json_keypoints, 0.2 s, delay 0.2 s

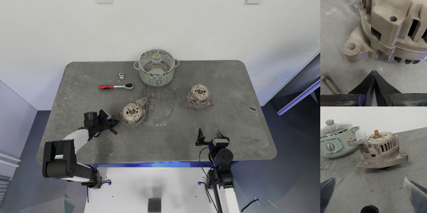R 233 -275 155, 98 13 -17, 8 -97 -25, 88. L 329 223 47, 53 -56 -64, -69 -72 5, 0. Camera -107 -16 979, 50 -1 -86, 0 -100 1
{"right": {"points": [116.0, -290.6, 175.6, 228.9, -223.4, 168.3, 237.6, -327.5, 141.4]}, "left": {"points": [265.7, 289.9, 123.0, 322.4, 215.6, 47.1, 336.3, 230.0, 46.0]}}

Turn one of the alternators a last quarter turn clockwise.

{"right": {"points": [116.0, -290.6, 175.7, 228.9, -223.4, 168.4, 237.6, -327.5, 141.7]}, "left": {"points": [276.0, 287.0, 120.2, 334.0, 209.0, 49.2, 348.7, 222.5, 49.1]}}
